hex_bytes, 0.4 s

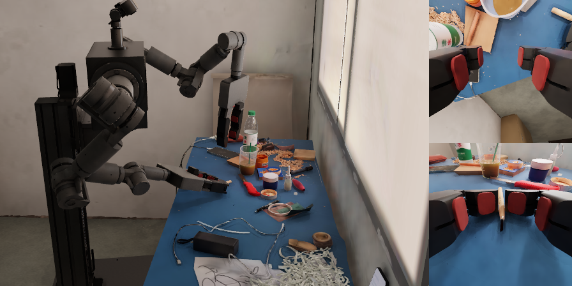R 29 867 1891, 72 38 58, 63 0 -78, 1. L 60 752 2100, -10 99 7, -54 0 -84, 86. Camera 884, 0 34 94, 100 0 0

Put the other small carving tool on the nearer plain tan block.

A188026D394D8DB7C5FFF7D3A207456EB76C26E033
